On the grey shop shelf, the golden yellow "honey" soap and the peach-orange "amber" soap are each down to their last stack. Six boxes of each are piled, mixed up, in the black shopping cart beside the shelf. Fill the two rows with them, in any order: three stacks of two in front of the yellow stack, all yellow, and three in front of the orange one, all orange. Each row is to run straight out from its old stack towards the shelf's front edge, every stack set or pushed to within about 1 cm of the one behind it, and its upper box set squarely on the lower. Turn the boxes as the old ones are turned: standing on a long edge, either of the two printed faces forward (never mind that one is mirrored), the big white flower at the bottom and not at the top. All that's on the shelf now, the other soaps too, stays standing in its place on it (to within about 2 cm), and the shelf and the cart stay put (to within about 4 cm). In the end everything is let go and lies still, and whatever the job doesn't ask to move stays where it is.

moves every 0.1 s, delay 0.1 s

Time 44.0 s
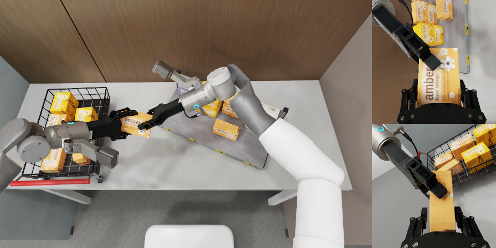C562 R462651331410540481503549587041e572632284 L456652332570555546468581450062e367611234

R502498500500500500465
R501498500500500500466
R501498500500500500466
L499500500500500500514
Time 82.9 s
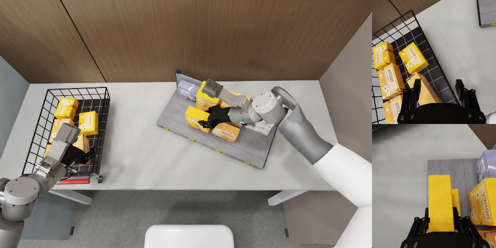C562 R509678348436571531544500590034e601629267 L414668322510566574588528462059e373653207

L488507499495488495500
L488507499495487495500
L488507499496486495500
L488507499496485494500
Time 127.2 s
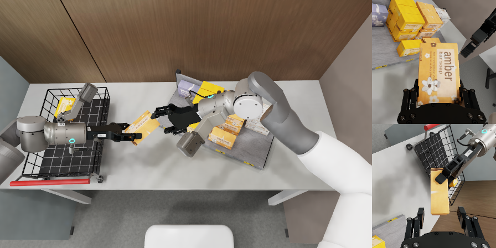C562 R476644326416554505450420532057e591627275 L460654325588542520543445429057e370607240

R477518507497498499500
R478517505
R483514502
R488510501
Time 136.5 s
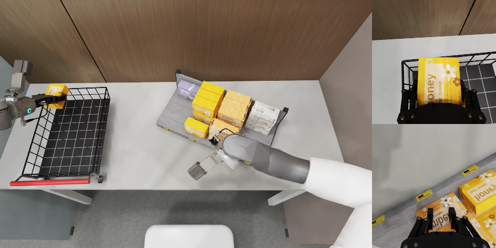C562 R523699329492591541429466562026e598624270 L372677376507571570599500490062e374609251

R506523510508484483500
R506520511505488488500
R506512513503494494500
R506506512
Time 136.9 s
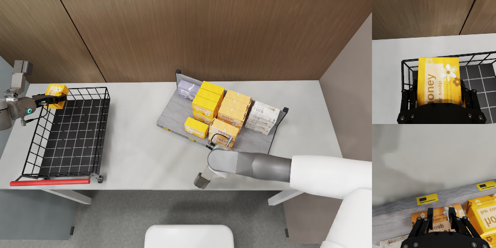C562 R525707333502587549412478543026e592621275 L372677376507571570599500490062e374609252

R505502511
R504502509e497494502
R504501508e497493502
R505500509
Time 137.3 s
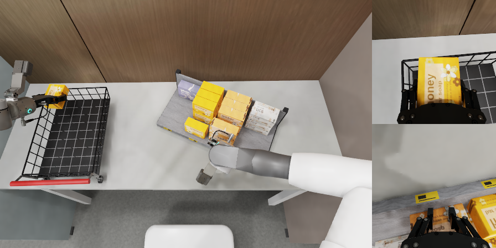C562 R526709337502587549412478542026e591620276 L372677376507571570599500490062e374609252

R505500509
R504500509
R504500509
R504500509
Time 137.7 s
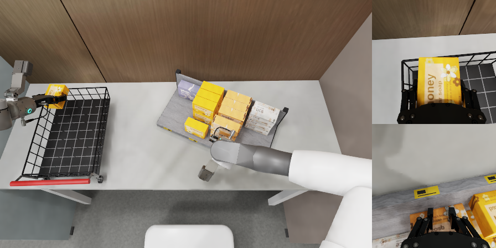C562 R528709340502587549412479542026e591619276 L372677376507571570599500490062e374609252

R503500507
R502500505
R499497499499501500500
R496494494498501501500
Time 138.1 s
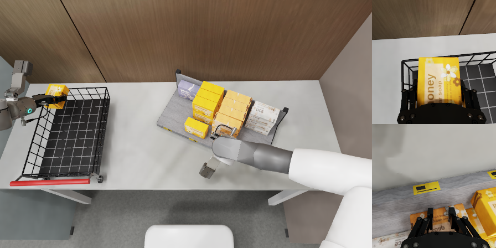C562 R529709342503587549412479542026e591619276 L372677376507571570599500490062e374609251

R488483489493505506500 L508498496502504503490
R484475486488509510500 L517495492504509505490
R479464491484513514500 L533491484507517509490
R477460494480516516500e494487503 L543487479510523512490
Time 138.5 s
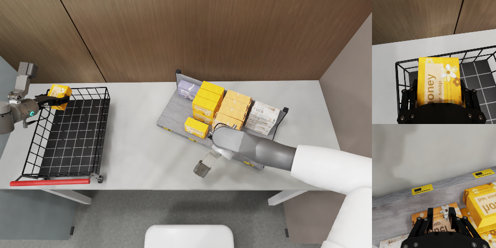C562 R524702336498593536419477554026e591617276 L377676373509569572598507480062e372609248

R474457499480518517531e489486506 L553485476512527512490
R474458501480518517531 L554484475512527513490
R472461502479518517522 L554485474512527514490
R470462503479518517506 L555484474512528514490
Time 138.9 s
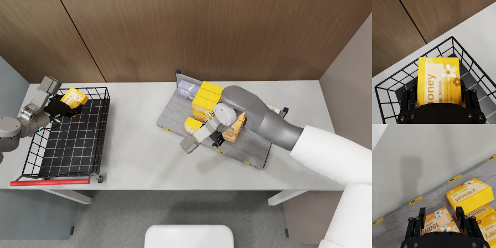C562 R514686333479597508441481579054e587613278 L397671364525560576580531450062e368611236

R468464503478518518500e481492509 L554484473512528514490
R468465504478518518500e481491508 L554484474512527513490
R472466507479518516500 L554485474512527513490
R470467505478518516500 L553485474512527514490
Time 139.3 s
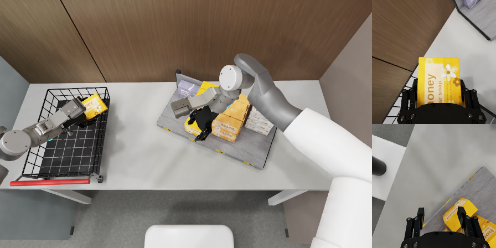C562 R501671333454588487467497594057e581612281 L418665353543553573547556431062e366614229

R467467504478518517500 L553485474512527514490
R466468504478517518500 L553484474512528514490
R467467503477517518500e493507503 L553484474513528515490
R468467503477518518500e497508501 L553484475513528515490
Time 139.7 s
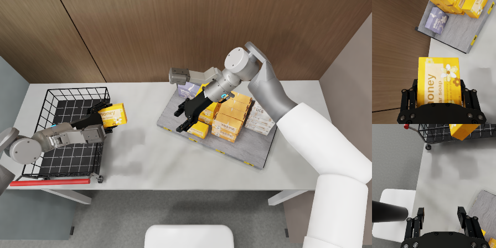C562 R487657334429566477489523597057e576616284 L438660342559552562505574432062e366613229

R474472503481516514500 L549485477511525513490
R477475501483513513500 L543487480510522512490
R484482499489508509500 L528491486506514508490
R491491499494504505500 L516494492503508504490
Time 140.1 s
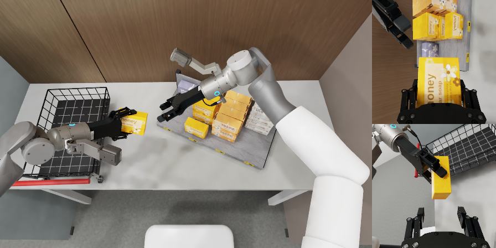C562 R476645336412544479502547588057e576620284 L456655333568555549472581448062e368609234

R496496500497502502500 L506497497502503502490
L502499499
hold
hold
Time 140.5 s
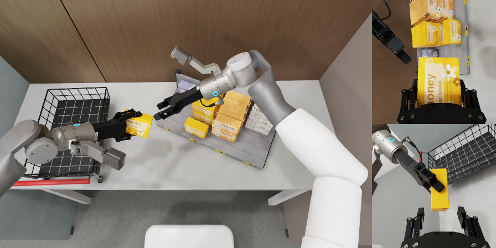C562 R475644336411540480503550586057e577622283 L459654331568556546467581451062e368607235

hold
R496504498500500501500
R492506496
R484512492501501502500
R478514490501501503500
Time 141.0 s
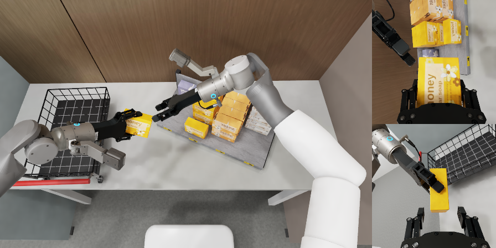C562 R473646335410539481504550587057e576624283 L459654331568556547467581451062e368607235

R477515489
R477512491500500501500
R481507494
R487505496
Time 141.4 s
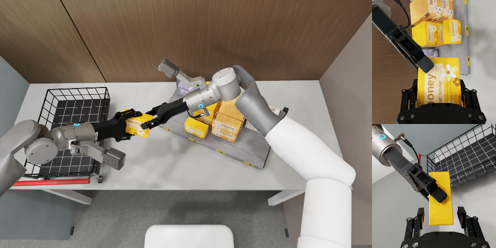C562 R464651332409537482503550587057e575628284 L459654331568556547467581451062e368607235

R495502499501500501460
R500500500501500501460
R502499501500500500460
R501499500500500500465
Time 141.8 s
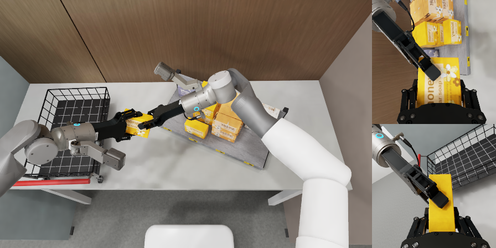C562 R462652331409537482503549587035e574629284 L459654331569556546467581452062e368607235

R501499500500500500466
R500499500500500500466 L499500501
L498500501500500500514
L498500501500500500511
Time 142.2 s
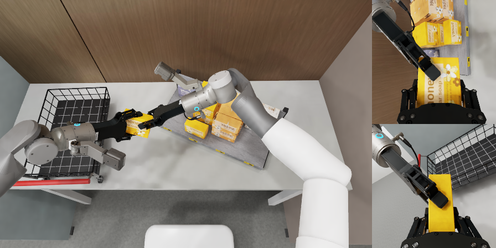C562 R462652331409537482503549587034e574629284 L459654331569556546467581452062e368607235

L498500501500500500509
hold
R501499500 L497497496
R501500501 L493494494
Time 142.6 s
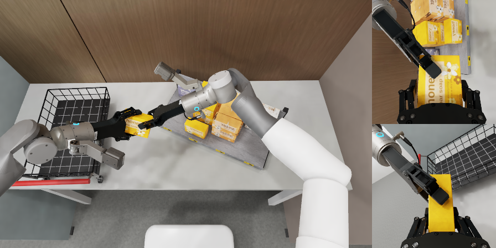C562 R462652331409537482503549587034e574629284 L458653332568556547467581452071e368608234

R511506503503503497490 L487488489
R521513506506505494490 L482483485
R538523511511508489490 L484483487
R548530513514510485490 L489487491
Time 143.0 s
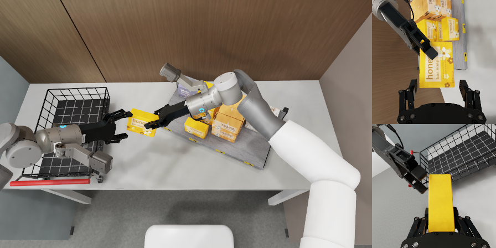C562 R468655333411544490511543590034e580629281 L452649328568556547467581451071e366612229

R556534514516512483490 L495494494
R557535512516512483490e539506474 L499497497
R554533511515511484490e533508474 L502500498
R550530511514510485490 L502500498
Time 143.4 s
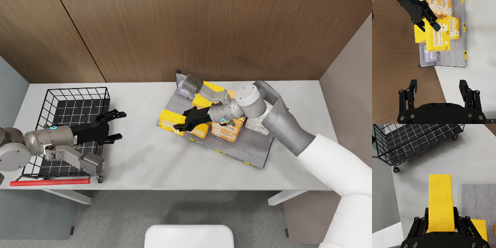C562 R491670340425564517535517592034e595629272 L449647326568556547467581452071e365614225

R536521507510507489490 L502500498
R524516504507505493490
R510509501503502497490
R503504499
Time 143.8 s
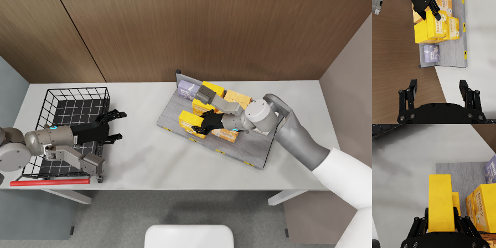C562 R504677343437570532545499589034e602630266 L450647326568556547467581452071e365614225

hold
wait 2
R502503503
R503505507
R506510514500499500490
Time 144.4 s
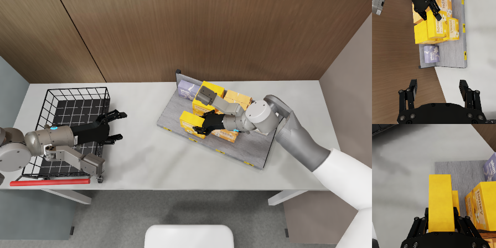C562 R505678343437570533545499589034e602630266 L450647326569556547467581452071e365614225

R507513518
R508515517
R505515512501500500490
R502512505
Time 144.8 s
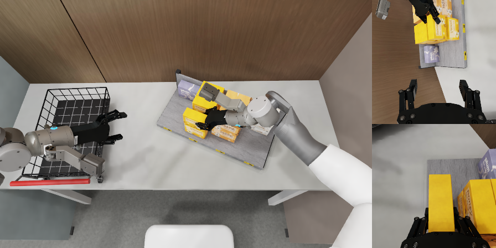C562 R507683350436570532544498590034e600631268 L450647326569556547467581452071e365614225

R501511501
R500506500
R500504500
R501502500500500500517
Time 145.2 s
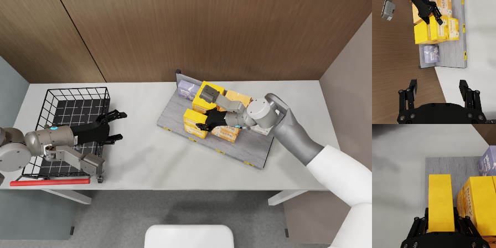C562 R508686350436570532543498590034e599632268 L450647326569556547467581452071e365614225

R501501500500500500517
R501501501500500500514
hold
R501499500
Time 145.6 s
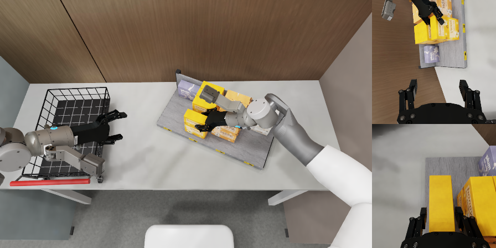C562 R508686350436569532543498590048e599632268 L450647326569556547467581452071e365614225

R500496500
R500487500
R500478500
R500474501
